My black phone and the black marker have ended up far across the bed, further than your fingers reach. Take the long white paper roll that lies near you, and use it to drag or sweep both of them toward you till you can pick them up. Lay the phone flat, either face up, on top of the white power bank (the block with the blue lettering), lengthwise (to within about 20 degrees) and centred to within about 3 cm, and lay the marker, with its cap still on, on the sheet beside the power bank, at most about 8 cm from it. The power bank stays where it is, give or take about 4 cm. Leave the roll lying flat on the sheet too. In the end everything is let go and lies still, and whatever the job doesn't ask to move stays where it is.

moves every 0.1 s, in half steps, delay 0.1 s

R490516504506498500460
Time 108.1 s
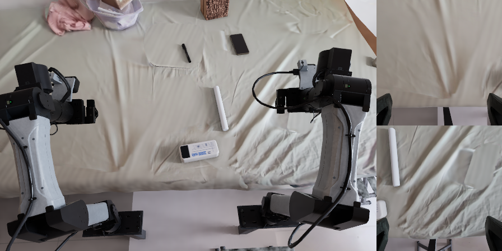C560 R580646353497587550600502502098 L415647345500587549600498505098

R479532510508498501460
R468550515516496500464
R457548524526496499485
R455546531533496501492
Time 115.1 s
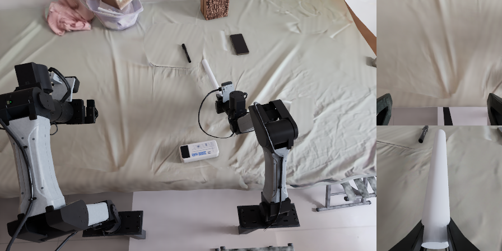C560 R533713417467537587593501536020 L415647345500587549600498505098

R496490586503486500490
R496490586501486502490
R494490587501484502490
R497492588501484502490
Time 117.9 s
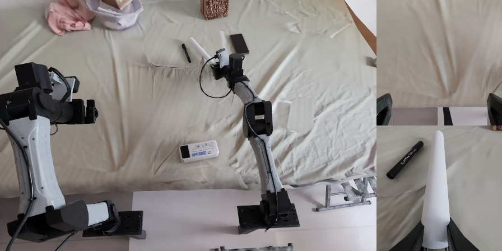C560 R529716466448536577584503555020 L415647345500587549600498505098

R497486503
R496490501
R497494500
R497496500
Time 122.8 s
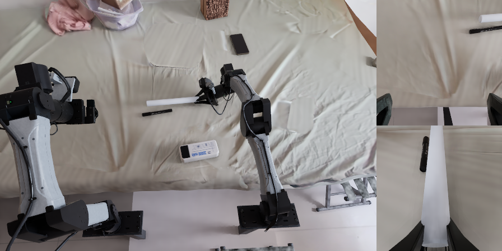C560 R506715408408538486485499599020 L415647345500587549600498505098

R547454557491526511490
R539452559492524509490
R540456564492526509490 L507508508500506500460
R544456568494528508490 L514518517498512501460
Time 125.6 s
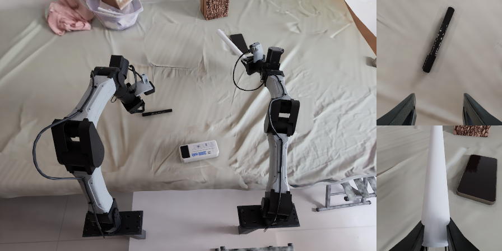C560 R567708465449537578584502554020 L450692384525595521554504416049

R569526522493540498490 L548536540502540499500
R572528519492542497490 L550544536500542500500
R571528515492540497490 L548544530498542501500
R571530512492538497490 L547540533498540501500
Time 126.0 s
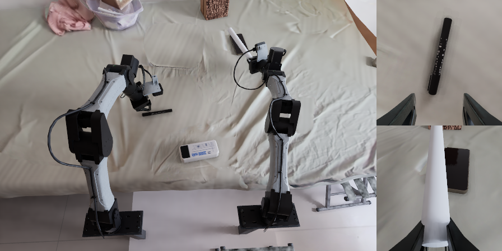C560 R576709467464540584592502539020 L456699391526595517538507408049

R555528508493530498490 L536530517496530498500
R551528506494526500490 L529528506494526500500
R544526504494524500490 L525524502493524498500
R541526504494522500490 L528524505493522498500
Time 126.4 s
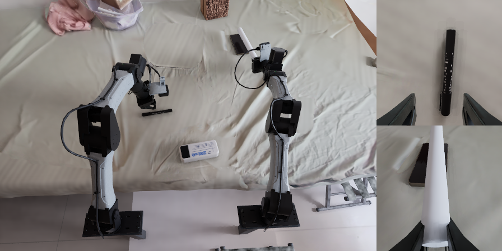C560 R582711469475542587596502526020 L460704397526595515524509403049

R540526503496520498490 L528526502493520498500
R535526501496518498490 L524524495493518498500
R534524502496516498490 L522522494493516498500
R533526501496516498490 L520520496493514498500
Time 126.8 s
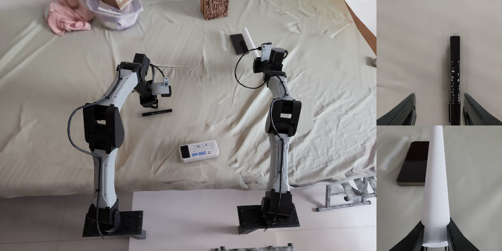C560 R585711469482543588598502519020 L462707399526596514516510402049

R531526499496516498490 L521520497493514498500
R530526501496514498490 L521520497493514498500
R527524500496512498490 L518516493492512497500
R523524499496510498490 L515512490492508497500
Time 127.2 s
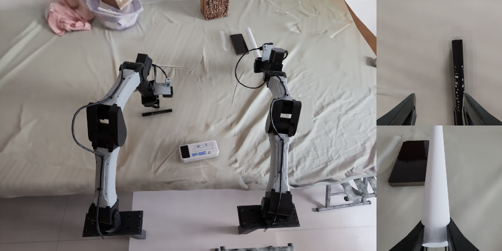C560 R587712469486544589599502515020 L464709401526596513511511401049

R518522500497508500490 L511510485492506497500
R518520500497506500490 L511508485492504497500
R516520500497506500490 L512508487492504497500
R516520500497506500490 L511508485492504497500
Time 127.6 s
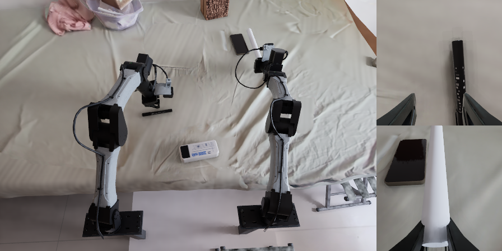C560 R588713469487544589599502513020 L464709401526596513510510401049

R516516500 L511508488492504497500
R511506501 L508506491495502497500
R504496502 L506502495
R500488503
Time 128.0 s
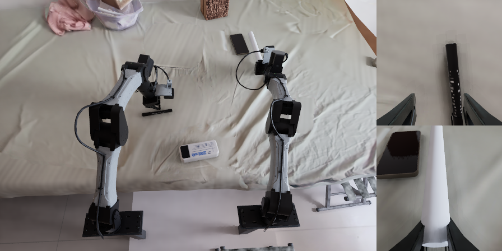C560 R590716469490546588599502511020 L465710400527596509508507401049

R496490501
R496494501
R496498498
R496498498
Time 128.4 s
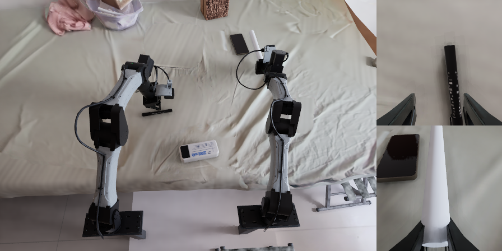C560 R591715469490545589599502510020 L466710400528596509508507401049

R496500498
R496500498
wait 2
R506514492494498500490 L487508488499486498500
R515528487492496499490 L473514476496470498500
R508532485487496498490 L475524477494472500500
R504536483485496498490 L484508500502480499500
R494530487487494498490 L489500523507486499500
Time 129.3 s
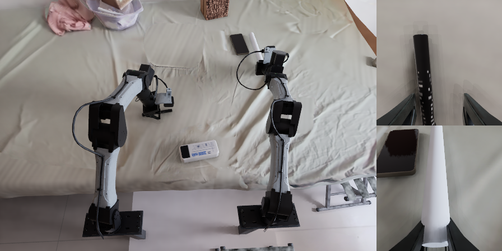C560 R591717468490548587599502510020 L464719392526596501515497401049

R483522493492494497490 L487510519503490500500
R468522494493490498490 L487520509498492501500
R456520496493488498490 L486528505497494503500
R442520495493484498490 L486536502494494502500
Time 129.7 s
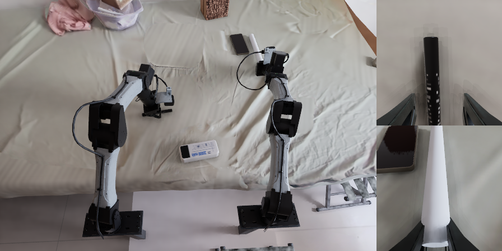C560 R591718468490549587599502511020 L464719394527596504517499402049

R422520493493478498490 L485540498493494504500
R400520492490470498490 L485540498491494502500
R390520490490464498490 L483538496491494502500
R389516485493460498490 L483536496493494504500
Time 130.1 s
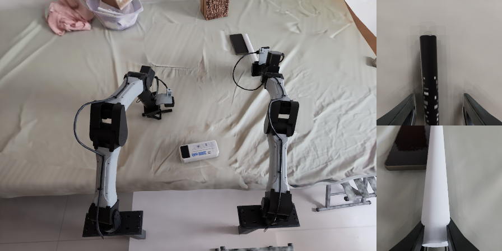C560 R584719468485550585599502516019 L464721393527596502517497402049

R384516482493456498490 L485536498493494504500
R384518477493456498490 L485536498493494504500
R383518472492454499490 L485536498493494504500
R386518467492454499490 L483536496493494504500
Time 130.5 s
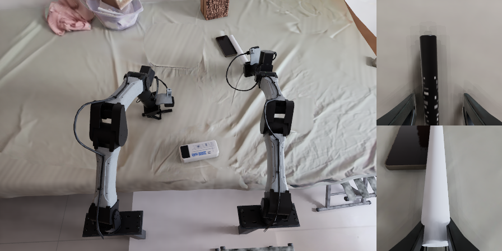C560 R571718467473550582595501531020 L464721393527596502518497402049

R388516463492452499490 L483536496493494504500
R389514459492452499490 L483536496493494504460
R391512454490452498490 L485536498493494504460
R393510450492450499490 L484536490490494504471
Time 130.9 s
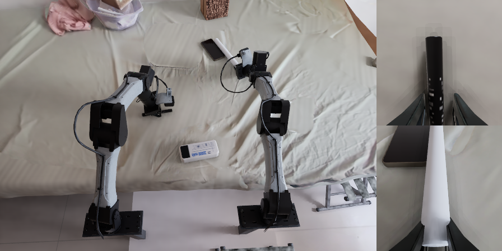C560 R558720464459551575588501547020 L464722395527596504518499402021

R393504447493450498490 L481530490488494505488
R393502442493448498490 L482530489488494505488
R394502436492448499490 L485528489488494505488
R393502429492446499490 L485530489491494505490
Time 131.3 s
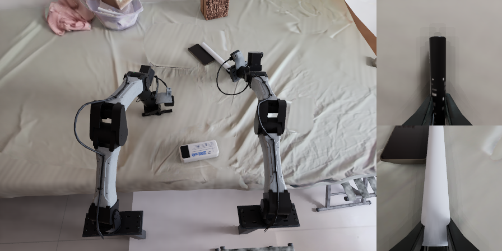C560 R548720460447552567579500562020 L464722395528596504518499402013

R395502425490446498490 L485530489491494505490
R401502420490446498490 L491512484491494505490
R405500416489446499490 L499496480491496505490
R410502412489448499490 L518478469493496504490
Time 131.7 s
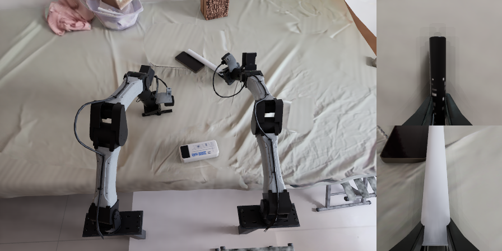C560 R536720453435553555564499576020 L464722395528596504518498402013

R415500409490448501490 L534460457494496502490
R418500407490448501490 L553450445497496503490
R422500401490448501490 L569440439501498502490
R427500399490448501490 L574434448507498499490
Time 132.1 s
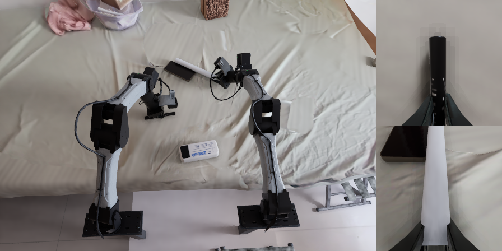C560 R527720445426554540548500588020 L470721389527596499519494402013

R432500395490448501490 L571430462514496498490
R438498392490448501490 L569434472519494497490
R444496390490450501490 L570440474520494496490
R448496386489450499490 L568448475520494496490
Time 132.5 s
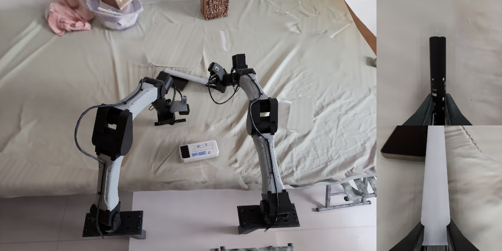C560 R520720435420555525529498596020 L482717378527596498517493402013

R451496383489450499490 L567452479520492496490
R457496381489452499490 L558454487519492494490
R461496380489452499490 L552456492519492494490
R468496384489456499490 L543458497519492494490
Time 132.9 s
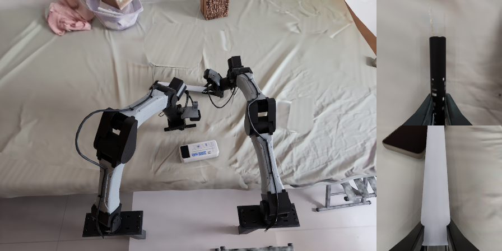C560 R514720423417556508509498600020 L493716371528596500517495402013

R473496390487458501490 L538458498517492495490
R482494404487466501490 L534458502517494495490
R487494416486472499490 L529460506517494495490
R496486453487490503490 L524462506517494495490
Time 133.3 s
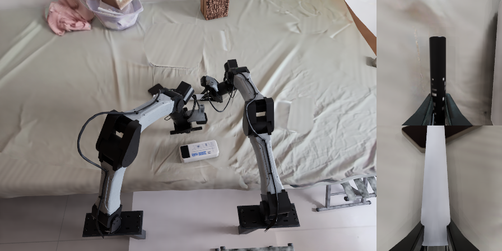C560 R512720413417556495492498600020 L499716368528596501518496402013

R504476486487506506490 L521462508517494495490
R510476515488524508490 L519460510517496495490
R516476539491536508490 L519458513517496495490
R516482555495544504490 L518458511517496495490
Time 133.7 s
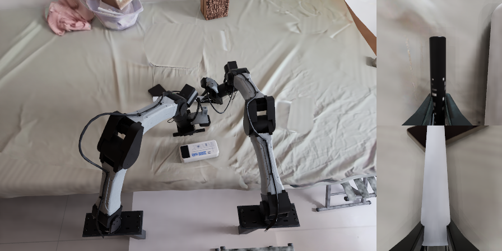C560 R511720411417555494495502600020 L501717366528596502519497402013

R522490571500550500490 L516458510517496495490
R519492558500538497490 L518460508516496494490
R517496541500526497490 L519458510516496494490
R513496524499514498529 L515458514516498494490
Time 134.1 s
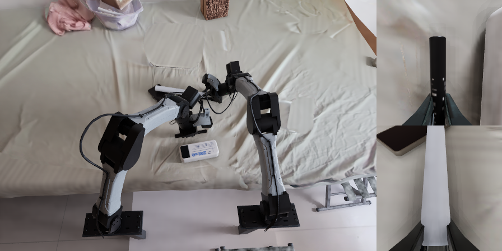C560 R513720418417555510513503599020 L503717365528596503519498402013

R511496506497508500529 L509456516516498494490
R510498499494504500524 L506456516516498494490
R509498495494502500500 L505458517514496495490
R508498493494502500500 L505456517514496495490
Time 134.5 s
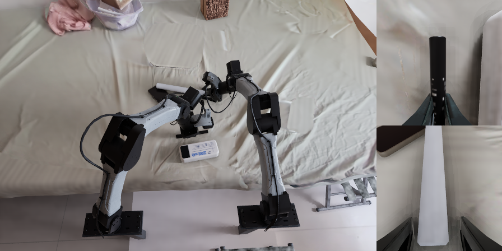C560 R513720421417555514517501598048 L504717364529596503519498402013

R508498493494502500500 L505456517514498495490
R506468498500502500500 L506460516514498495490
R507438502507502502500 L505472512510498496490
R505414506513500502500 L502492506
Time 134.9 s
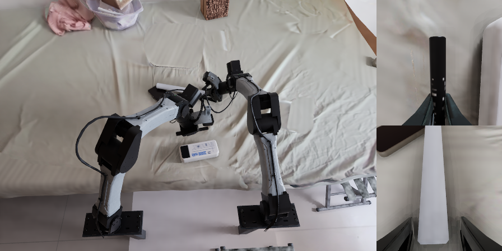C560 R514720420418555514518502598048 L505712366531595509520503402013

R509396498511502501500 L500504500
R514394485507506499500 L499508498
R525406468502510496500 L499508498
R537422457496514493500 L500508497
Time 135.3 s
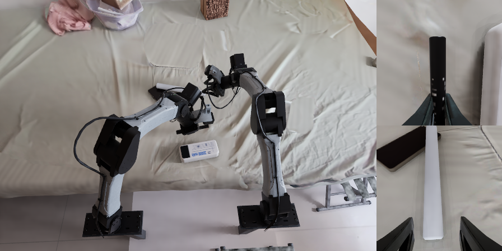C560 R516707420418555518520498598048 L505711367531594511521505402013

R544440451493518492500 L500508497
R549450449492520491500 L500508497
R550456448492520491500 L499508498
R549456452495520491500 L499506498
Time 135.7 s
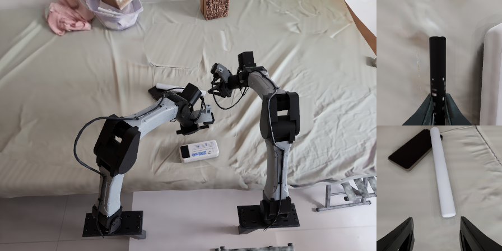C560 R523698411423559523529501596048 L505711367531594511521505402013

R546458455496518493500 L500506500
R540462460496516493500 L500506500
R532468467496512495500 L500506500
R520480477496508495500 L500506500
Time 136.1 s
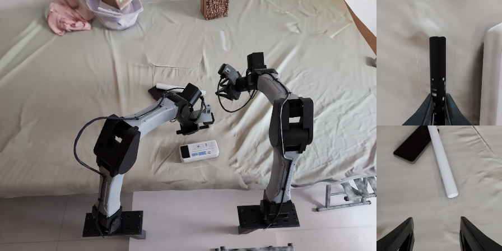C560 R531692404428563529538501592048 L505711367531594511521505402013

R516486478495506497500 L500506500
R513488478496506498500 L500506500
R514486477496506498500 L500504500
R513482481497506500500 L500504500
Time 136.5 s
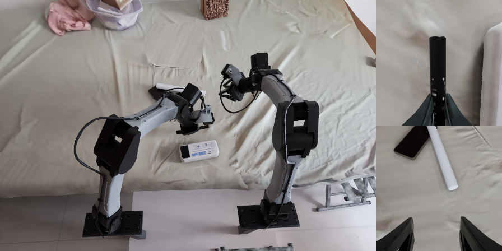C560 R533691401431565530542503591048 L505711367531595511521504402013

R511478485
R510482484499504498500
R508484482
R507486483496504498500
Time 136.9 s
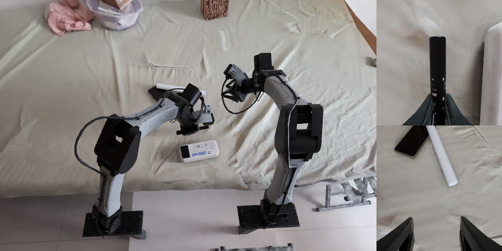C560 R536689399432566532544503590048 L505712366530595510521504402013

R504488489
R501492492
R500494494
R500492494
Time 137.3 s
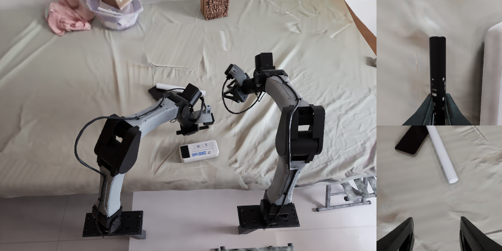C560 R536688398433567532546504589048 L505712366530595510521504402013

R499492496
R499492496
R499492498
R499496498
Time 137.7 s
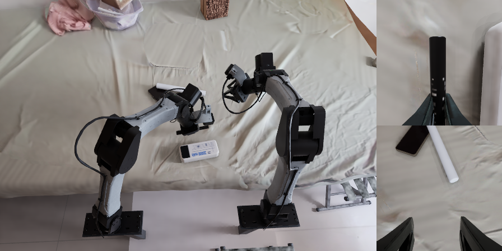C560 R537688398433567532546504589048 L505712366530595510521504402013

hold
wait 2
R491508508501496502500 L497524497495500504490
R482516516501492502500 L493552492489500509490
R465530533503486503500 L494560490487500509490
